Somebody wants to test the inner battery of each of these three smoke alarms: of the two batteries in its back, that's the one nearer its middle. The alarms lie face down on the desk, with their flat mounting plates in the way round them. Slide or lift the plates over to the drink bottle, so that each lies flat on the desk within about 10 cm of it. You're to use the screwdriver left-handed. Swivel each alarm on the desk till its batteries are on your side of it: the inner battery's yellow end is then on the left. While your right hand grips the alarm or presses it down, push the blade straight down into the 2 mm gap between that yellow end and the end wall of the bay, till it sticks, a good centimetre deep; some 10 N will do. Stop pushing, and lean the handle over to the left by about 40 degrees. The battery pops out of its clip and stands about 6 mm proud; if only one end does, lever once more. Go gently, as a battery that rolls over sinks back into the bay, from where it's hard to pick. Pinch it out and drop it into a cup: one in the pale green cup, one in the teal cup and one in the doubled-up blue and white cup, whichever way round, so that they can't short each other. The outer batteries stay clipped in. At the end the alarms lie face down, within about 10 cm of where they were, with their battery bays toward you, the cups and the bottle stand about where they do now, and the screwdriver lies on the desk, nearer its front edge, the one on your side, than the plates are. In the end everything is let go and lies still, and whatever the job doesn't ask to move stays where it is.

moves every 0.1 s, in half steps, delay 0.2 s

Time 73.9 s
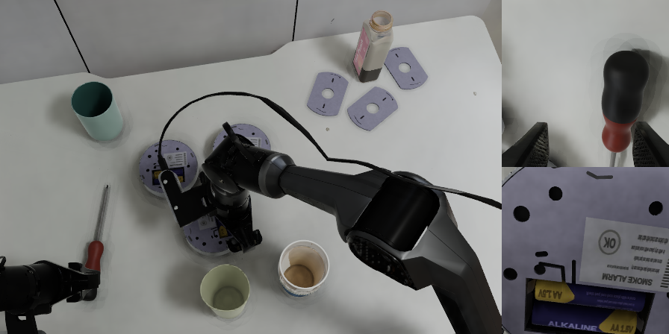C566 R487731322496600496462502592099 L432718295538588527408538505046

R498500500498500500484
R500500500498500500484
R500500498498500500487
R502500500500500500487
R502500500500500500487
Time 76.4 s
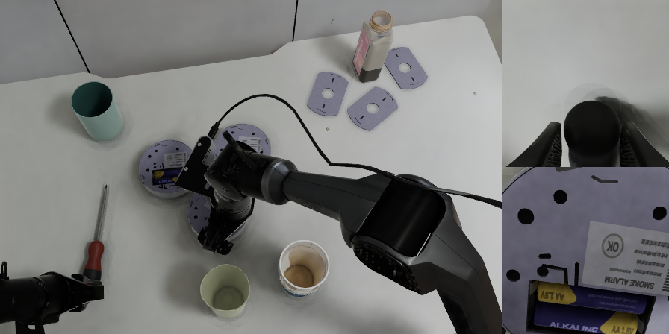C566 R488731322497600500548501588097 L431730293538588527408538506030

R491500492502550500490 L500482500500500500481
R491500494502546500490 L500466498498500500481
R493500497502532500490 L500464500
R493500497502528500490 L503460505
R492500499502524498490 L504456511
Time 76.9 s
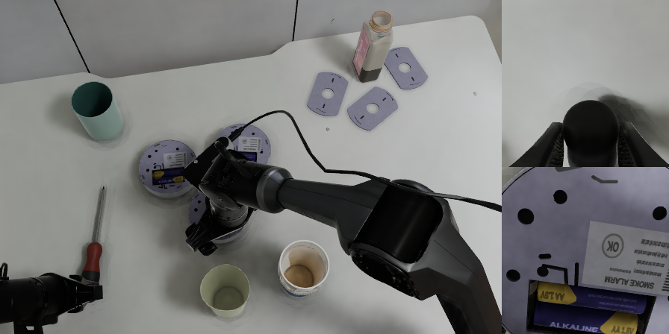C566 R487731320498600502575500566096 L431728292537589526407537504029

R492500499502524498490 L504456513507502497490
R494500501502520500490 L504460511506502499490
R494500501502514500490 L502466511
R492500499502524500490 L502474511
R490500498502536500490 L502480511
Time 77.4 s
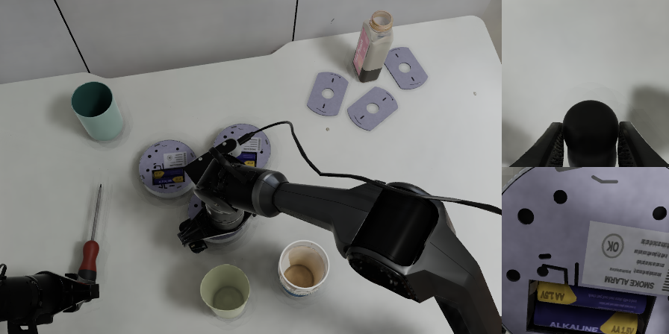C566 R486731320498600504585500553096 L431723292537589525407537504029

R488500498502546498490 L504482511505504497490
R486500497500548498490 L504484511505504497490
R488500498500548498490 L504484513504504499490
R488500500502548500490 L502484513504504499490
R492500500502532500490 L500488508
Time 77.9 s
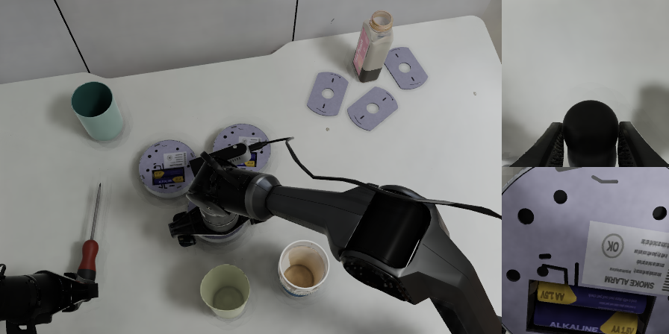C566 R484731319500600504596499528096 L431722292537589525407538504029

R496500501502518498490 L501492504
R498500502500504498514 L502496502
hold
hold
hold
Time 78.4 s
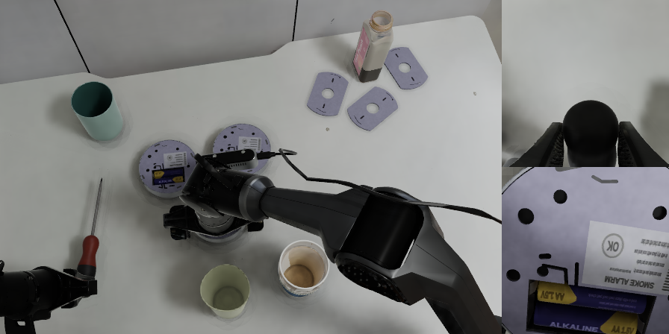C566 R483731319501600505600499510098 L431720293538589526408538506029

hold
hold
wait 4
R501488486 L499498518510510510490
R503476472 L498494534519522518490
R503460472 L495492548526530525490
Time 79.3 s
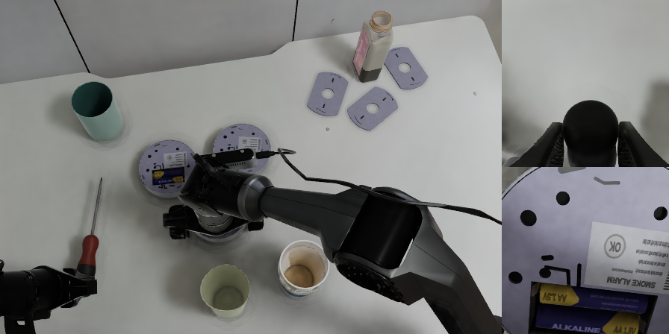C566 R483731320502600505599498510099 L431720293538589526408538506029

R504448478 L491490555529532528490
R507444487 L493488558531532530490
R506440489 L495486558530532532490
R503452494505488507490 L497484557530532532490
R500464498508474512490 L498482555529532532490
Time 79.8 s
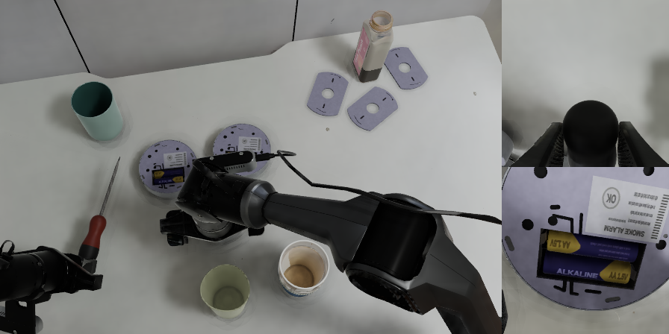C566 R483724315502600505599497511099 L431719302531589533407521531029

R502476502512462514485 L498480553529532532490
R501482506513456517489 L498478553528530534490
R500482510513454519484 L500476551530530534490
R500482512513454519489 L500474551530530536490
R501484515515456519485 L501472549530530536490
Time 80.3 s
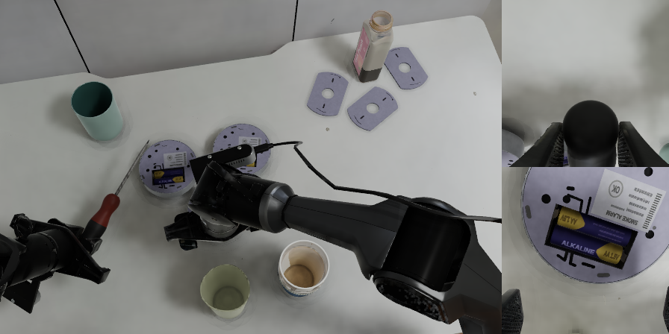C566 R484718314495599509595502531077 L432715311524587543416496555029

R503484515513458519489 L503470549527530538490
R503486515513458519484 L503468547527528538490
R503486517512456521489 L504466544527528538490
R503488517512456521484 L504464542527528540490
R503488517512458521489 L505462540527528542490
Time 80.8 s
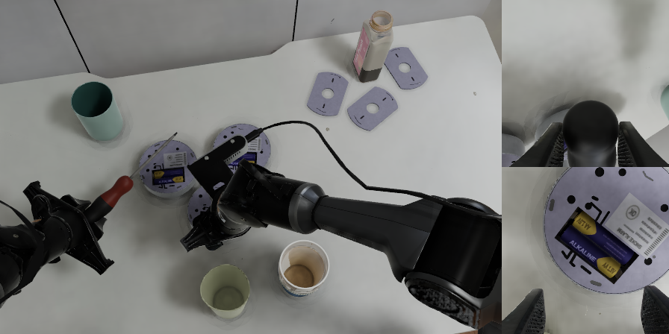C566 R485715316481597513579508560052 L434711320516583553435469569029

R503488517512458521484 L505460538527526542490
R503488517512458521489 L505460536526526544490
R503490519515458519493 L506460534524528545490
R503492519515458519500 L508458532524528545490
R504492519514458521500 L509456530524526547490
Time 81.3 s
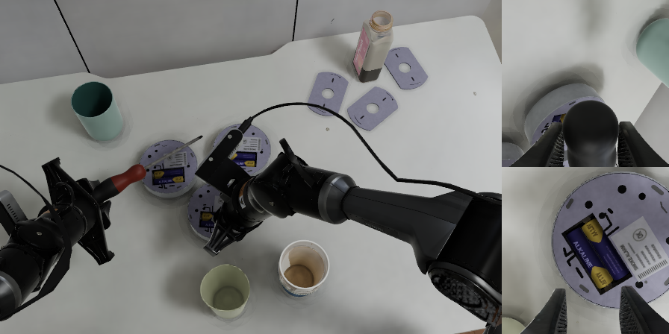C566 R486715318466593509555512583028 L437705326509577563460445573029

R505494517514458521500 L509454528524524547490
R505496517514460521500 L507454526522522547490
R505498517515460519500 L508454522522520547490
R505504515515460519500 L510454520519520548490
R508510512513458517500 L511454516519520548490
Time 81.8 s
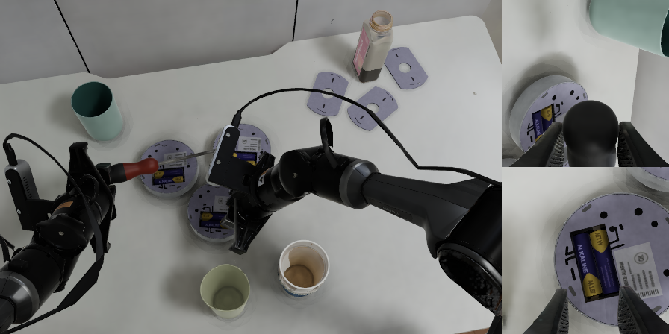C566 R487715320451587502524511596027 L441698331503569572494428569029

R509516506512458514500 L512454514517520548490
R508516501510458514500 L512456510517518550490
R506510499506472511500 L515456509517518550490
R502504500503488507500 L515454507515518552490
L517454505515518552490
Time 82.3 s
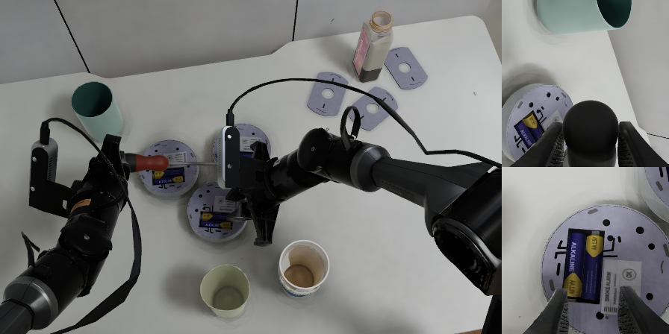C566 R488717323443582495494502600027 L446691333496561579529425559029

L520454504513516551490
L522456500513516551490
L523458498510516553490
L525462495510514553490
L528464493508514552490
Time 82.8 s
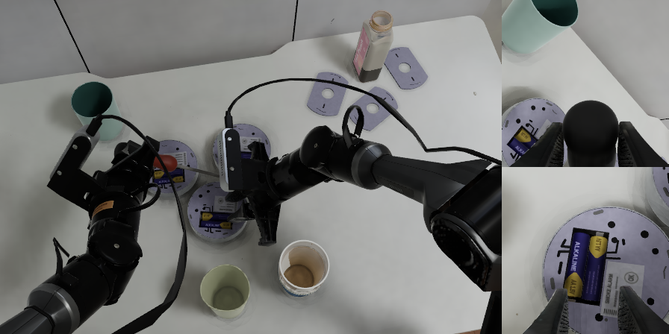C566 R488717323441581493490501599027 L453684334492553584561436547029

L532468490508514554490
L535472488506514554490
L539476485504514556490
L542476482504514556490
L543480480502512551490
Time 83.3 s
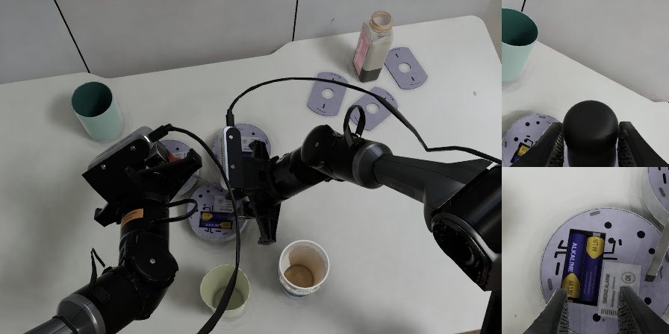C566 R488717323441580494491501600027 L462677332488545588585458532029

L539482479503510547490
L530486481503508539490
L523490484502504533490
L517492487501502527490
L512494488502502523490
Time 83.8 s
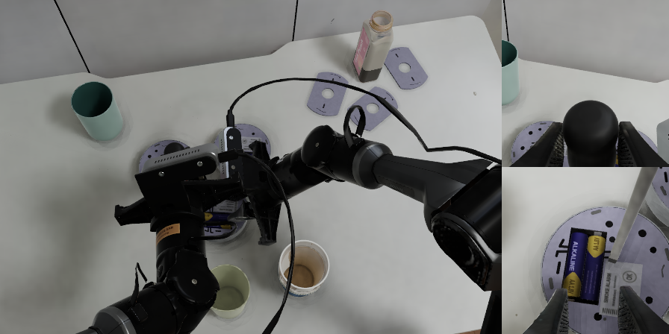C566 R488717323441580493491502600027 L472674328487540591597484521029

L510494492502500521490
L508494491503500519490
L508494491503500519490
L508496491503500519490
L505496493503500517490
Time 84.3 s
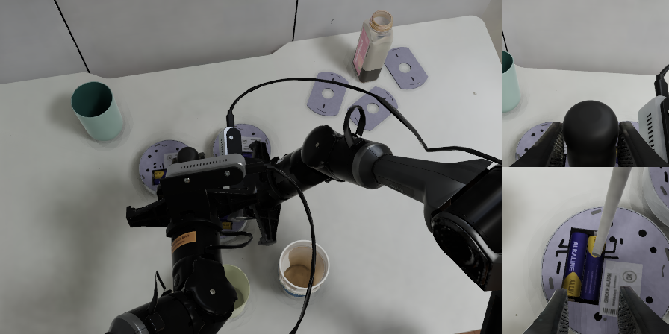C566 R488717323441580493491502600027 L476673325487539591598494517029

L501496496502498513490
L496498497502496511490
L494498499502496509490
L494498499502496509490
L494498499503496507490
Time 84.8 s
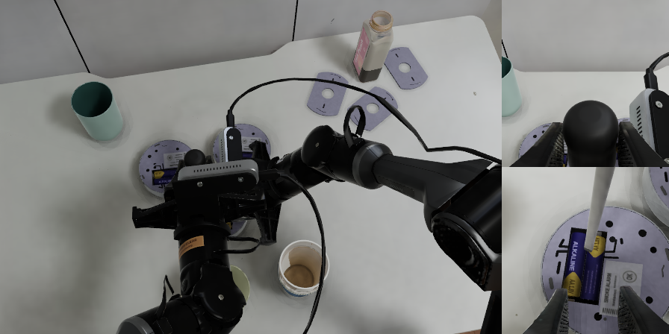C566 R488717323441580493491502600027 L478672324487538591599500514029

L492498500503496507490
L494500501503496505490
hold
hold
hold
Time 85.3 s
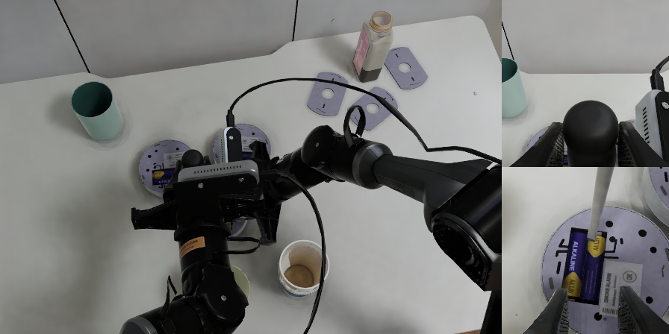C566 R488717323441580493491502600027 L477672324484537591599502516029

hold
hold
R495510513
R493522527502502500500
R491516525
R488512530
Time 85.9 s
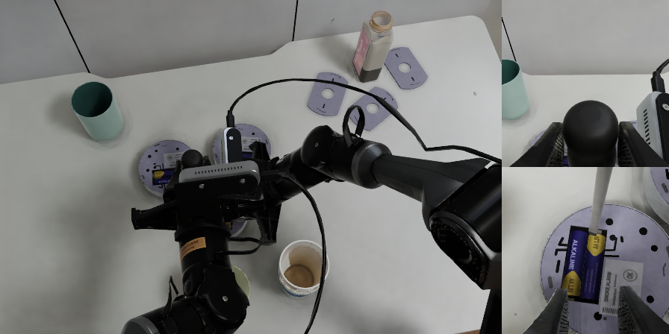C566 R488718323441581493491502600027 L477672324484537592599503517029

R487510534507502503500
R489512537508502501500
R491506527506502501500
R492506521
R495508515
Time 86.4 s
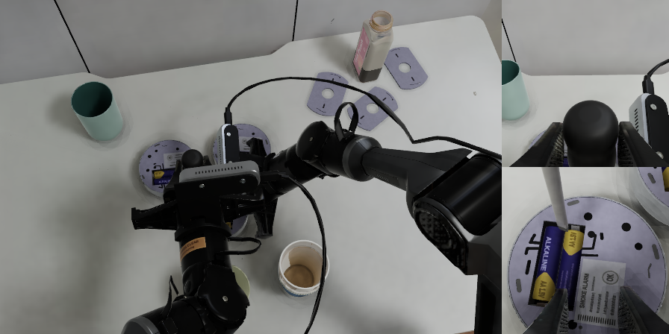C566 R487723327441581493491502600027 L477672324484537592599503516029

R495510513
R496512511
R496514511
R498518510
R500518508
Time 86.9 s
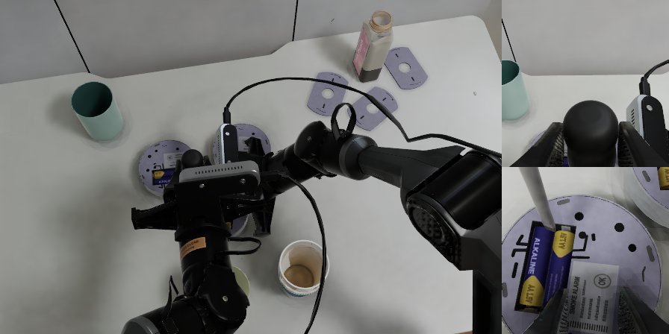C566 R486724328440580494491501600027 L477672324484537592599503516029

R503518507
R505516507
R505516505
R505516505
R505516505
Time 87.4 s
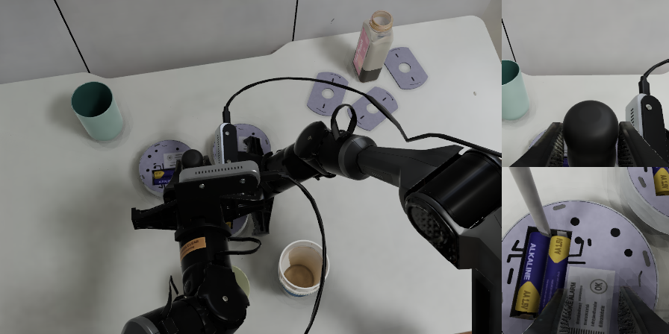C566 R485724329439579495491500600027 L477672324484537592599503516029

R503516505
R504514503
R504514503
R504514501
R504512501
R506514501
R504514501
R504514501
R504514501
R504514501
R504512501
R504514501 L501506494504502501490
R504514501 L500514490506504501490
R504514501 L499518485507504503490
R504514501 L496518489505504505490
R506514501 L493516495
R504514501 L490516500
R504514501 L485518501
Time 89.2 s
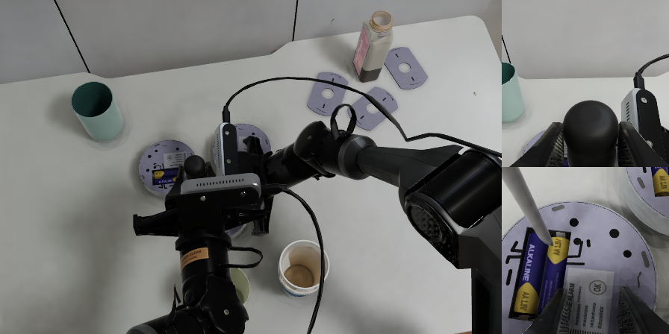C566 R485724329439579495491500600027 L478674323486533593599502514029

R506514501 L483520503
R506514501 L485516503
R504514501 L489514502
R504514501 L492512500
R506514501 L492510500
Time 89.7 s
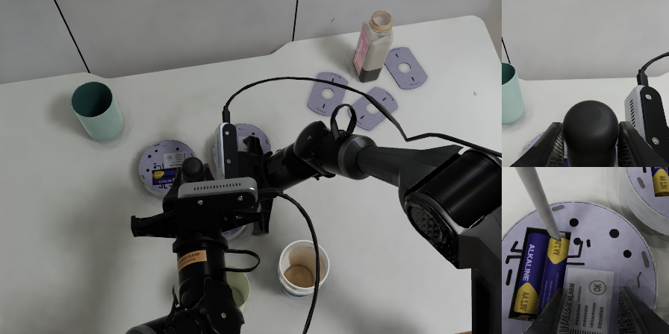C566 R485724329439579495491500600027 L477675323486532594599502514029

R506514501 L492510500
R504514501 L492510500
R504514501 L494508499
R506514501 L498506500
R506514501
R504514501
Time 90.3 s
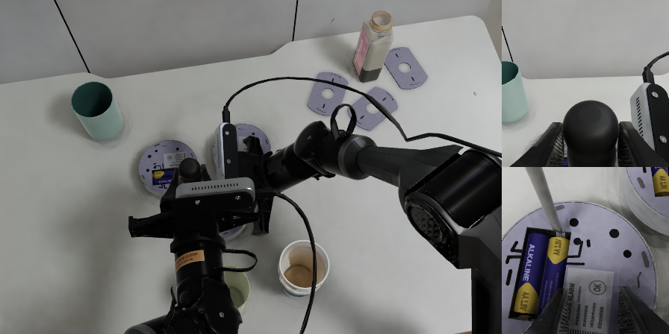C566 R485724329439579495491500600027 L476676323486532594599503514029

R504514501
R506514501
R504514501
R504514501 L498502500
R506514501 L496504501
R504514501 L496504501
R504514501 L496504501
R506512501 L498506500
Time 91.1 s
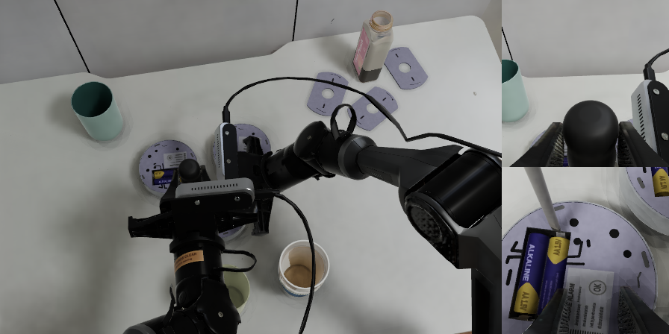C566 R485724329439579495491500600027 L476677323486533593599504514029

R506514501 L498508500
R504514501 L498512500
R504514501 L500512500
R506514501 L500512500
R504512501 L500512500
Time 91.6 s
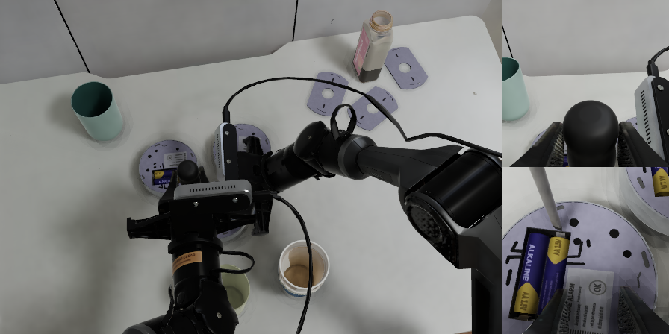C566 R485724329439579495491500600027 L475678323486532594599504513029

R504514501 L498510500
R506514501 L498510500
R506514501 L498506500
R504512501
R504514501
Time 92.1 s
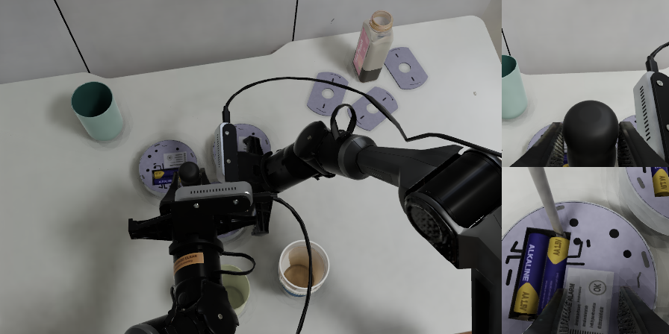C566 R485724329439579495491500600027 L475680323486532594599504513029

R506514501
R506514501
R504514501
R504514501
R506514501
R506514501
R506514501
R506514501
R506514501 L500508500
R506514501 L502514500497500504490
R506514501 L502514500
R506514501 L504518499497500506490
R506514501 L506522499495500507490
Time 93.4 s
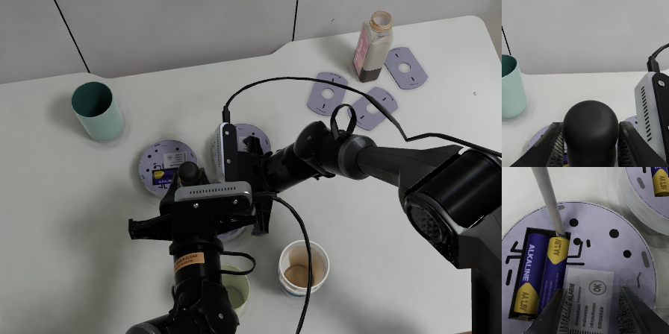C566 R485724329439579495491500600027 L475680324486532594599503514029

R506514501 L504524499495502507490
R506514501 L507526497495502507490
R506514501 L507528495493502507490
R506514501 L505526495493502507490
R506514501 L503524494493500505490
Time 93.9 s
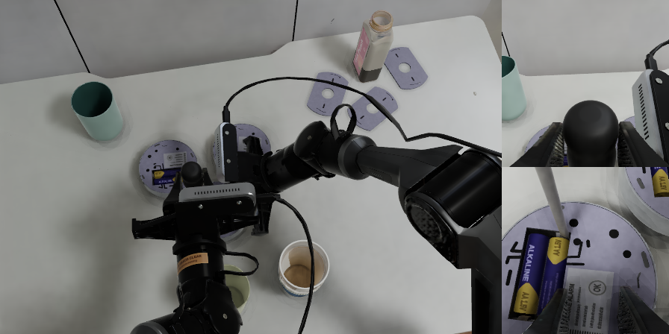C566 R485724329439579495491500600027 L476681324486531594599505513029

R506512501 L501524494493500505490
R506514501 L501522494491500504490
R506514501 L501522494491502504490
R506514501 L501522494491502504490
R506514501 L501520494493502505490
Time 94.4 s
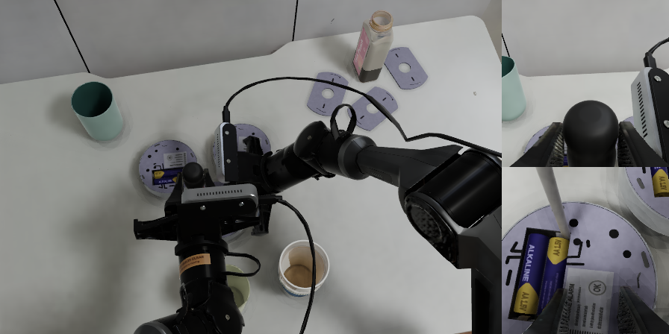C566 R485724329439579495491500600027 L477682324486531594599505513029

R506514501 L501518496493502503490
R506514501 L501516496493502503490
R506514501 L501514496493500503490
R506514501 L498512498
R506512501 L496510497
R506514501 L496510497
R506514501 L496508497
R506514501 L496508497
R506514501 L496508497
R506514501 L496506499
R506514501 L498506500
R506514501 L498506500
R506514501 L496506499
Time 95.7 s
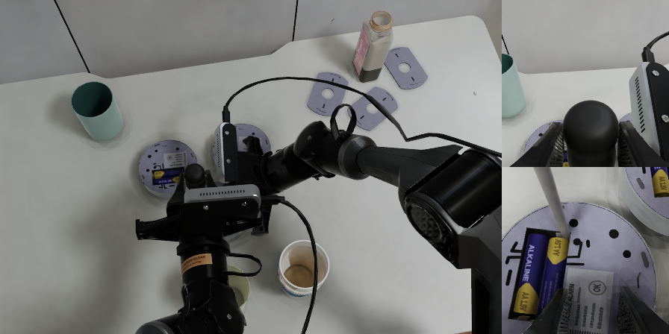C566 R485724329439579495491500600027 L477682324486532594599507513029

R506514501 L496506499
R506514501 L498506500
R506514501 L498506500
R506514501 L498504500
R506514501 L496504499
R506514501 L498504500
R506514501 L488502500499500494490
R506514501 L478498500500500488490
R506514501 L467494502500500478490
R506514501 L458492504501498472490
R506514501 L455492504500498469490
R506514501 L455492504502498468490
R506514499 L455492502502498468490
R508516500 L457492502504498468490
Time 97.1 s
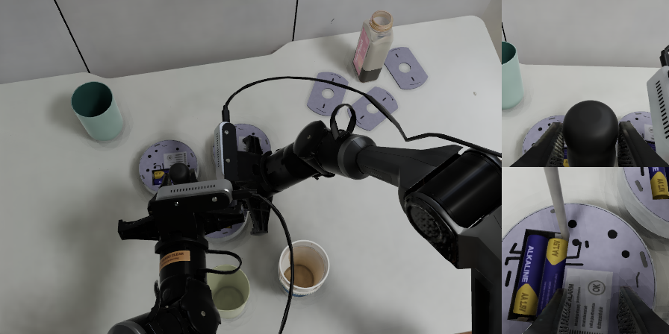C566 R485724329438579495492500600027 L471683324490535593599493513029

R510518500 L459492502504498468490
R511518498 L459492502506500469490
R511520498 L463492503506500471490
R513520498501500494500 L465492503506502471490
R515522497501500494500 L466494506506502471490
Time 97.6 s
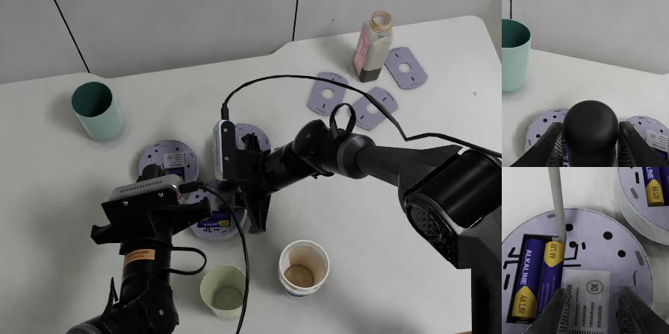C566 R484723330437578495492500600027 L462684324495538592595474516029

R515522497501500492500 L468494506506502471490
R517524495501498492500 L468496506506502471490
R519526496502498490500 L469498504504504470490
R521526496502498490500 L481494504504504478490
R521528496502498490500 L485494503506504481490
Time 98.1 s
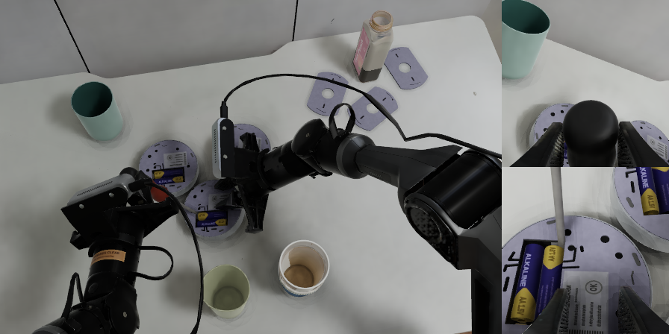C566 R483722330436577496494500600027 L453688325500540592588457519029

R523530496502498490500 L489492504506504481490
R523530496502498490500 L487494504506504481490
R525530497502498490500 L493492503505506485490
R525530497502496490500 L497492504507506487490
R525532497502496490500 L499492504507506487490
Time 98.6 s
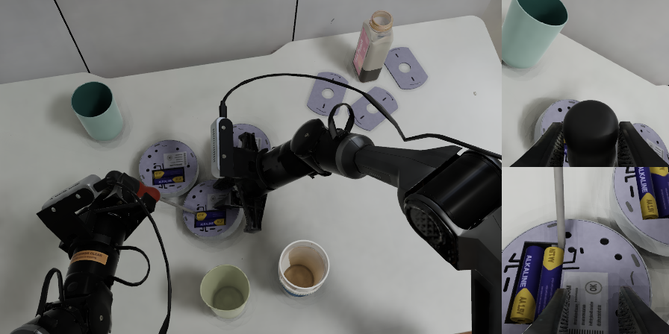C566 R482722330436577496494500600027 L448691325504541591581446521029

R525530497502498490500 L499492504507506487490
R525530497502498490500 L499492506507508487490
R519524496501498492500 L501486506509510496490
R511512496 L505480507510510502490
R511512496 L509476506511510506490
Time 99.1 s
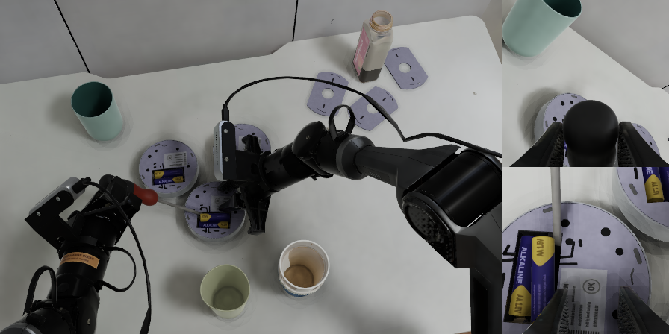C566 R484724330438578496493500600027 L445693324507542590573436524029

R511512496 L511476506511510508490
R511512496 L509476506511508508490
R511510496 L509476508511508508490
R511510498 L509478506511508506490
R511510498 L507480505509506506490
R511510498 L503484505508504501490
